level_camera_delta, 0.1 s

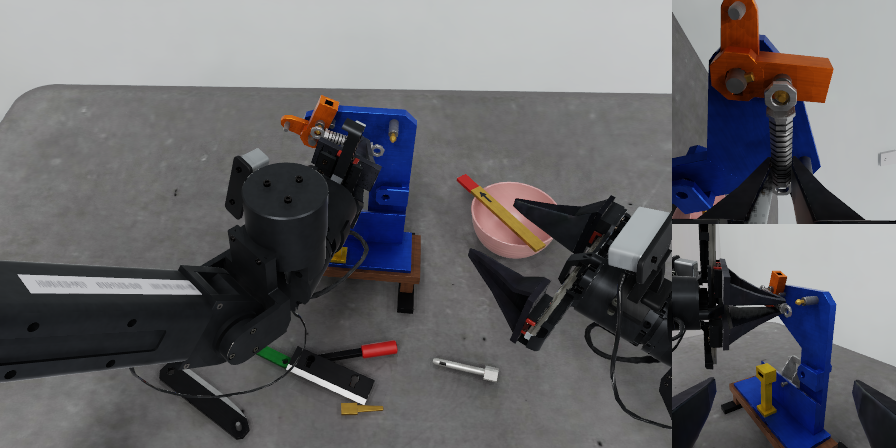R 155 406 358, -75 0 66, 66 1 75, 79. L 26 389 456, 37 7 93, 26 -96 -4, 10. Camera 618, 0 74 67, 100 0 0

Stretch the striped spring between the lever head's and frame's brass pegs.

R500500500500500500501 L501500502500500500490
